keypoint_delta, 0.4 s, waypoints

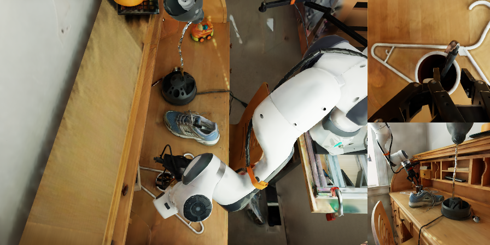R -61 933 226, -25 88 41, 94 32 -11, 30. Camera 1052, -2 90 44, 100 2 0

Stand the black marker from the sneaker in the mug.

R508475495497499501505502499
